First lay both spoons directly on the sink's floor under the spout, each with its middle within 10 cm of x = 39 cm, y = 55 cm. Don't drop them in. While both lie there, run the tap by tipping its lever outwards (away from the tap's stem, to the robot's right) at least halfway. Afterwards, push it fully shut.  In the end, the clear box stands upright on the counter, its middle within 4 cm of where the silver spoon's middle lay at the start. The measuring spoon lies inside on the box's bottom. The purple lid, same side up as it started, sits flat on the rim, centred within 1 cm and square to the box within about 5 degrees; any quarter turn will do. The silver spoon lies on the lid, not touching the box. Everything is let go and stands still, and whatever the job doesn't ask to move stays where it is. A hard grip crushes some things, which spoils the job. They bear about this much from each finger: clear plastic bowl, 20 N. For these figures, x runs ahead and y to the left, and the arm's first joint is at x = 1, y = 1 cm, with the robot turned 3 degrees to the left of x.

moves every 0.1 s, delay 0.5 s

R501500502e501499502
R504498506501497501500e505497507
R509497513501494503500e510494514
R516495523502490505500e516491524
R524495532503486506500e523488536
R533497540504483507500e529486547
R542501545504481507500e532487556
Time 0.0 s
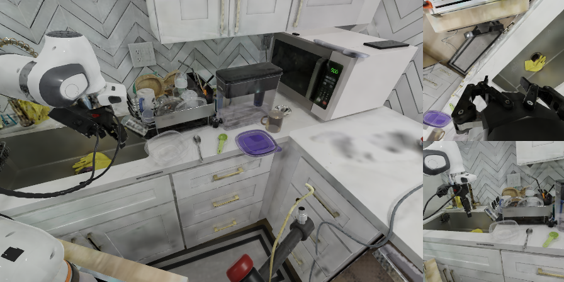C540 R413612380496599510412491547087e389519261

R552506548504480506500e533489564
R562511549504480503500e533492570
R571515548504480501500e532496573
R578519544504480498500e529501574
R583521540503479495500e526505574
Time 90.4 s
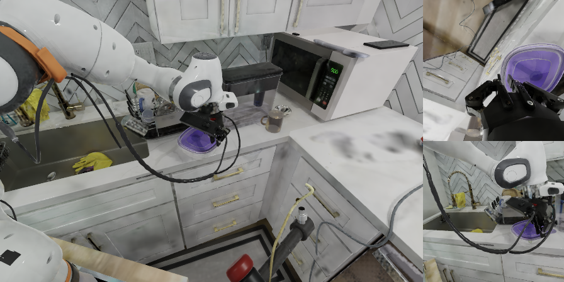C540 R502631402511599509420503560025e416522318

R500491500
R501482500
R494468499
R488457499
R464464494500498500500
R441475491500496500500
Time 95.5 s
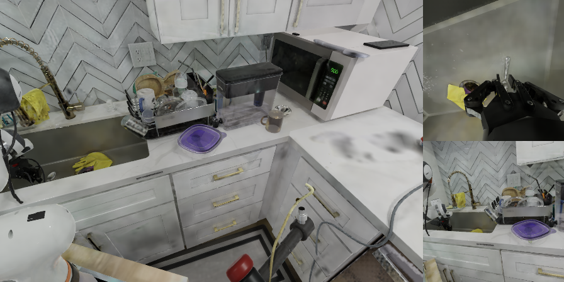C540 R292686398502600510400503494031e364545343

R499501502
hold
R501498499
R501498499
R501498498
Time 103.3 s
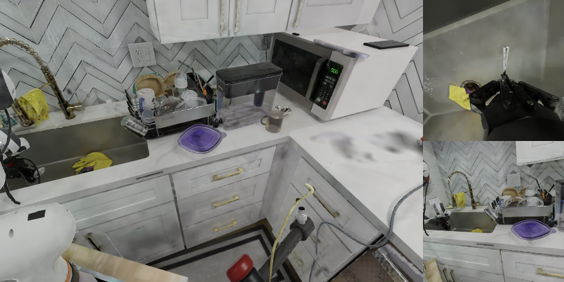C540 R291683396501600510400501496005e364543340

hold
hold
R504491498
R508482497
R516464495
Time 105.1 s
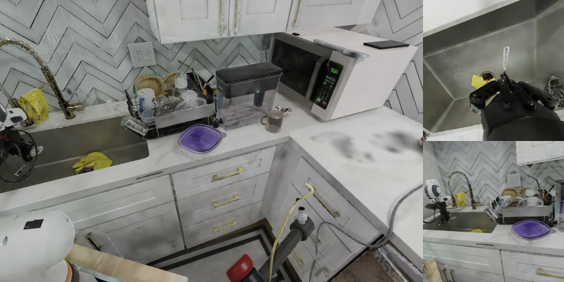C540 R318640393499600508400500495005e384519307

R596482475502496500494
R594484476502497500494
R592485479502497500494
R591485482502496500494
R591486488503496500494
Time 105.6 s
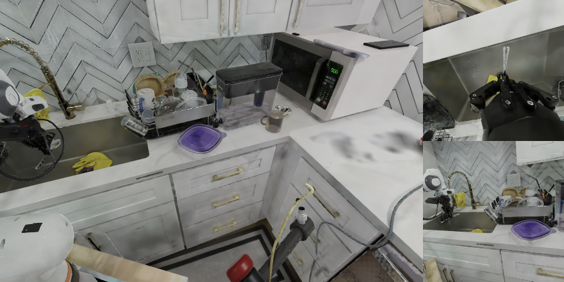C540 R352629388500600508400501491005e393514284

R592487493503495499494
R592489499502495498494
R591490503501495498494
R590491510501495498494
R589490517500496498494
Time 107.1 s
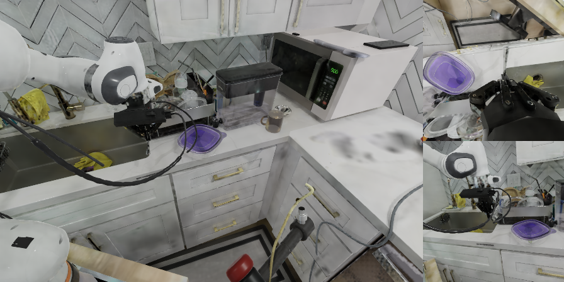C540 R445618397498599512402501481005e404515285

R559514528498498499494
R546512522
R530507515
R518503509
R510499505
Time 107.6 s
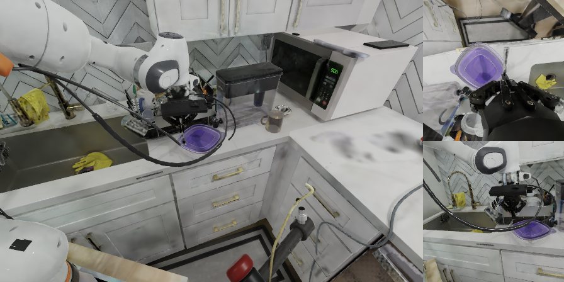C540 R474620410498599512402500478005e409518308

R506498502
R505498500
R505499499
R504500499
R503500499
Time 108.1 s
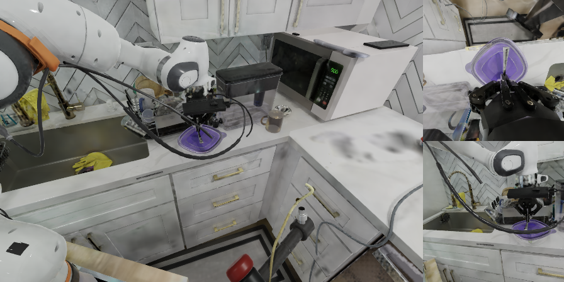C540 R484623416499600510403501478005e413522320

hold
hold
hold
hold
R501508501500501500494
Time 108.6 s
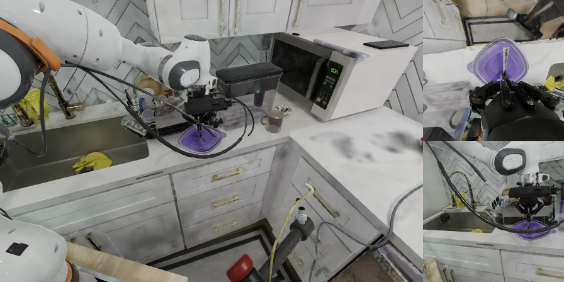C540 R485623416498599510403501477005e413523321

R503515501500502500494
R504520501
R505523501
R505520502
R504516503
R503509503
R502505502
R501502502
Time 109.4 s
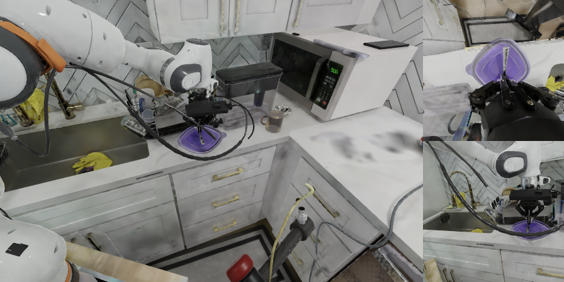C540 R485627415497600509402499478005e413524323

R501501502
R501501502
hold
hold
R498502499
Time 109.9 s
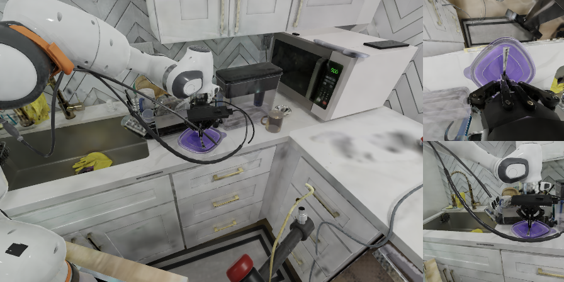C540 R486631416497600508402499479005e414525325

R498501498
R497500498
R497499498
R497498498
R498498498
R498498499
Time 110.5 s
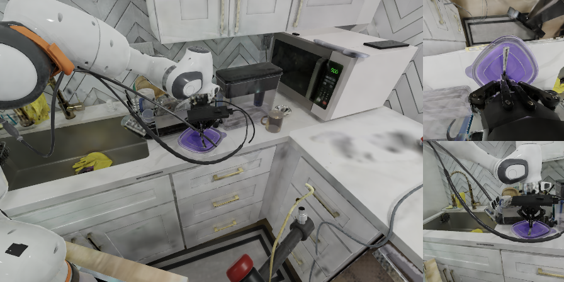C540 R487631416499600510402501479005e414525325

R500498499
hold
hold
R501499500500501500530
R500500500500500500530
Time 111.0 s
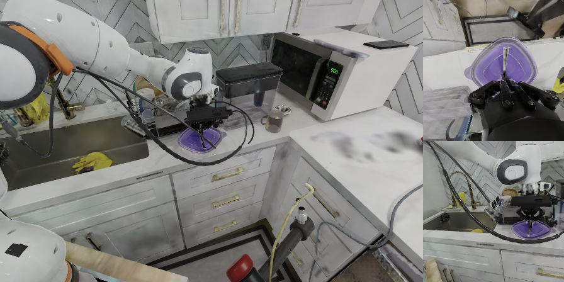C540 R486631416498599510402501479005e414525324

R500500500500500500529
R500500500499500500518
R500499500499500500509
hold
R500491500499500500506
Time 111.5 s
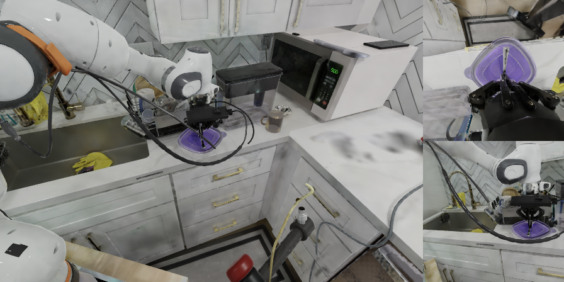C540 R486631416499599510402501479017e414524324

R500483500499500500506
R501468499499500500516
R501457497499500500511
R502449493498501500523
R504447490497501500517
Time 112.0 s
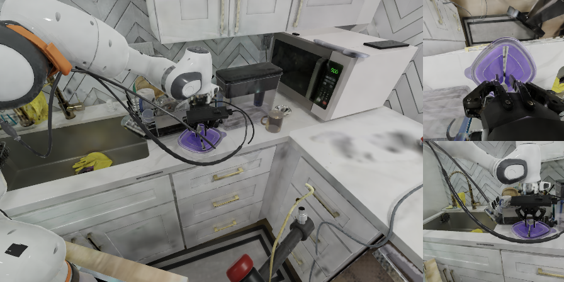C540 R486631416499599510402501479037e414524323

R505455489497502500514
R505464490496502499505
R505479493496502499500
R504491495496502499500
R504498497496502499500
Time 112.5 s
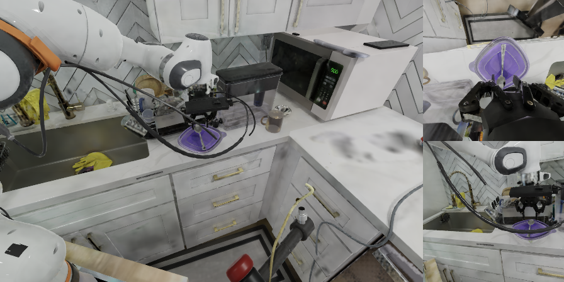C540 R486615416498599513403501477065e413522318

R504500497495502499500
R504500497495502499500
R504500497495502499500
R504500499496502499500
R504500501
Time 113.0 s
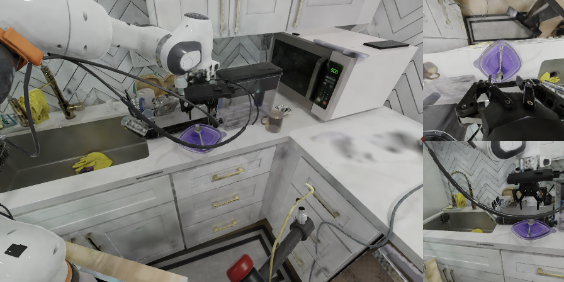C540 R486608414498599514403501477070e412520314

R503501502
R502501503
R501501502
hold
hold
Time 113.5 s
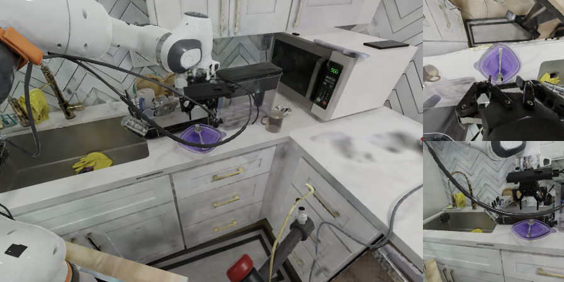C540 R486608413499599510402501479069e412520315

hold
hold
hold
hold
hold
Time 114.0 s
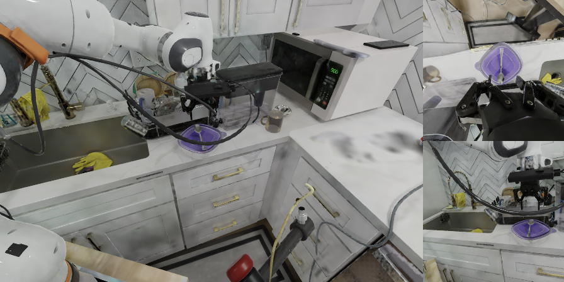C540 R487609414499600509402501479069e413521317

hold
hold
hold
hold
hold
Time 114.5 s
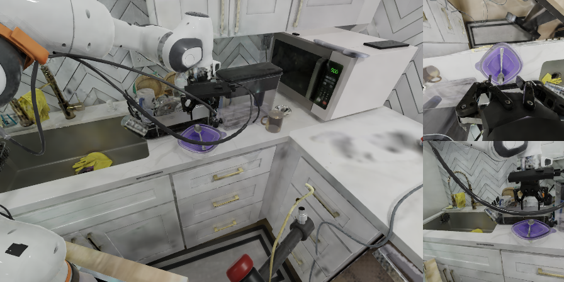C540 R487609414499600509402501480069e413521317

hold
hold
hold
hold
hold
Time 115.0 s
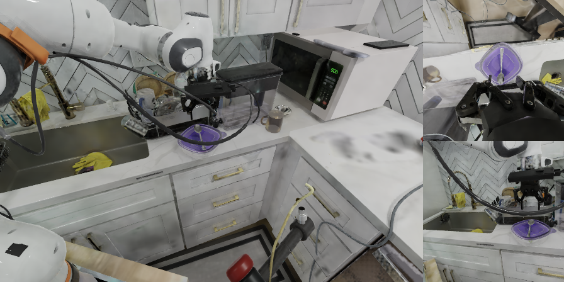C540 R487609414499600509402501480069e413521317

hold
hold
hold
hold
hold
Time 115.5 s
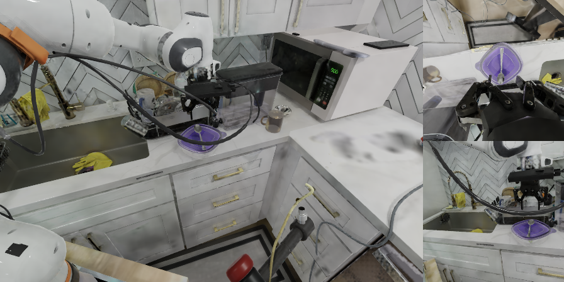C540 R487608414499600509402501480069e413521317

done
